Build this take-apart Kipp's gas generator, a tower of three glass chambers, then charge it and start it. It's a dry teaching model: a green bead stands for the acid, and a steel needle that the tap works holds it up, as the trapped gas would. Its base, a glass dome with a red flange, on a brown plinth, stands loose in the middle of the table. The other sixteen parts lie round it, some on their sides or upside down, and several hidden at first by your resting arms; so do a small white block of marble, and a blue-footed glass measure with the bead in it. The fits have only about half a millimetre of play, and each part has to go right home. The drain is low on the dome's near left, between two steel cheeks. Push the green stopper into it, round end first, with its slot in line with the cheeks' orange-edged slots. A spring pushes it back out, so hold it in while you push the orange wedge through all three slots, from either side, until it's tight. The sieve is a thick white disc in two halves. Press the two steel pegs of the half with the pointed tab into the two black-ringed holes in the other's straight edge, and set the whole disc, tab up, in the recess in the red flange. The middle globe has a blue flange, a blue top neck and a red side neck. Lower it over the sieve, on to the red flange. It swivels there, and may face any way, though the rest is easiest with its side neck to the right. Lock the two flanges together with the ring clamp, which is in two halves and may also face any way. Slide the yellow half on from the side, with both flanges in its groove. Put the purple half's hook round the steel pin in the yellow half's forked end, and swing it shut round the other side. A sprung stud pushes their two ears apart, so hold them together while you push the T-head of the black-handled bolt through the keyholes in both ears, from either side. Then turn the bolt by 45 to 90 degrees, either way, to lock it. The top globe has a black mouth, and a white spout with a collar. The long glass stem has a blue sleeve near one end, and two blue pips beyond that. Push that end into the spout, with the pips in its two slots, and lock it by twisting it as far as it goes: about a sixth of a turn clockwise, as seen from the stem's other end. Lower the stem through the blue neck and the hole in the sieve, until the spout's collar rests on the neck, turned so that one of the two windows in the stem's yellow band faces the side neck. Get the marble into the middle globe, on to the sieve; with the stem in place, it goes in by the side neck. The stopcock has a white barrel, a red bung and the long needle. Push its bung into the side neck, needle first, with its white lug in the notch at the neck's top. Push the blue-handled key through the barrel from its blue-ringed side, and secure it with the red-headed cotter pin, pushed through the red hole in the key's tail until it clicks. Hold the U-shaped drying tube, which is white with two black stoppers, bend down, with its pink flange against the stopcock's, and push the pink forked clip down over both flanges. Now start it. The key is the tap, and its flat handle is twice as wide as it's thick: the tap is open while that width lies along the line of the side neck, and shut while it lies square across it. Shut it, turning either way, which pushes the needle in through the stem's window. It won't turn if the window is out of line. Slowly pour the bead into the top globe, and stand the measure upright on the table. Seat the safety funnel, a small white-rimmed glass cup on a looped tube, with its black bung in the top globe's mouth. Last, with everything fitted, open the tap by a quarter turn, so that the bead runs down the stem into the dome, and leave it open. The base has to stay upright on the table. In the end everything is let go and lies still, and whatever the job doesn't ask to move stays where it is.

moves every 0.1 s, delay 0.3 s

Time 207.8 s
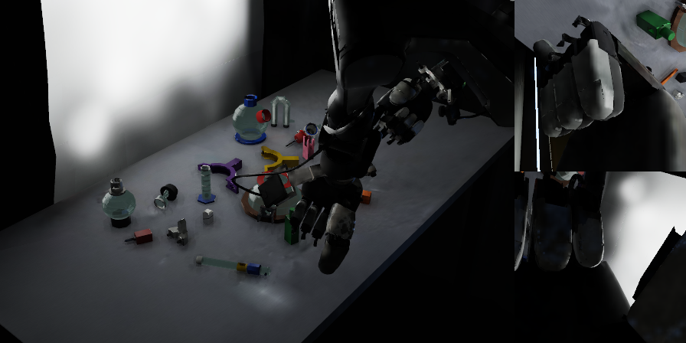C530 R557635529417473451542412477075 L524659453530576443503559581063

R505519496501500483493 L502500500
R508522496505497483495 L502500500
R507522498505499482495
R505522499505501483500
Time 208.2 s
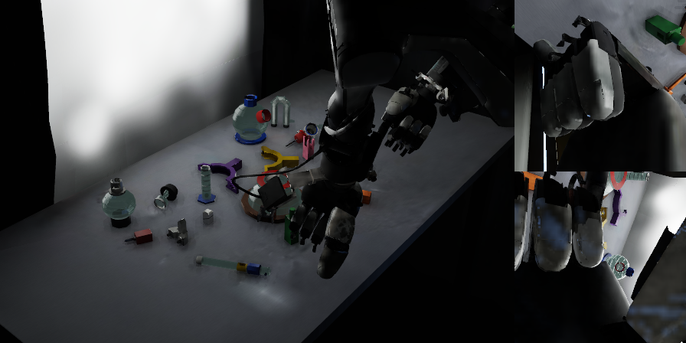C530 R559641528413490453520404483067 L523659453529576442503559580063

R505523495507498485500
R505522491507497487500
R502513490505497492500
R502508487503496495500
